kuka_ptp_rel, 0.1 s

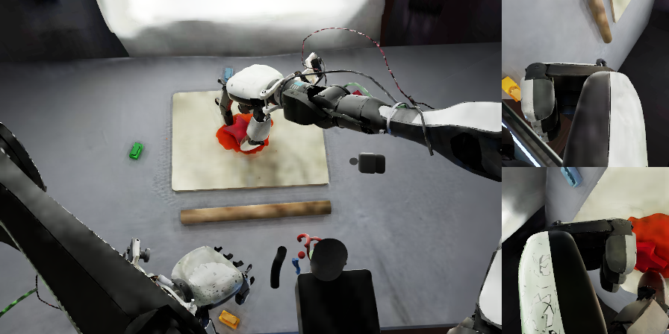R joints -28 -98 93 19 6 -67, 479 82 26, -39 69 -61, -88 -47 4, 47, tips 42 111 71, 44 41 75, 27 74 5, 42 71 -8, 54 69 -23. L joints 94 -56 20 -7 -68 90, 109 117 50, -24 -20 -95, 82 -56 -8, 59, tips 0 -112 82, -1 -27 83, 20 -69 19, 39 -66 14, 58 -65 9. Camera -102 93 1013, 45 -3 -89, -7 -100 0

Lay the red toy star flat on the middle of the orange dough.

R: PTP_REL {A1 0.01, A2 -0.02, A3 0.04, A4 -0.06, A5 -0.03, A6 0.08}
R: GRIP(32.9)
L: PTP_REL {A1 0.16, A2 -0.06, A3 0.18, A4 0.15, A5 -0.12, A6 -0.15}
L: GRIP(65.2)
